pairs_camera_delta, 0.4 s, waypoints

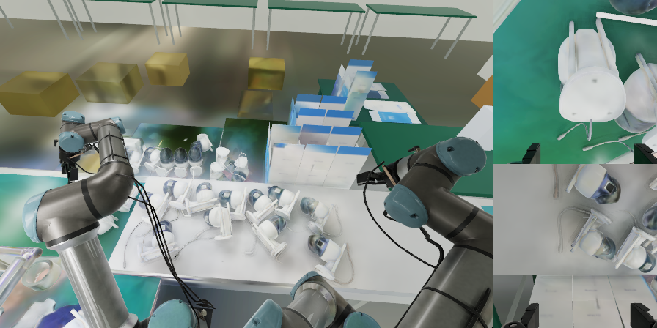R 404 63 724, -1 25 97, -100 -7 1, 88. L -808 72 1024, -39 84 38, 69 54 -48, 88. Camera 1098, 3 -69 -72

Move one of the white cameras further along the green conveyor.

L: position x=+6 y=+7 z=+9 rotation rx=-0.5 ry=-0.2 rz=-0.2
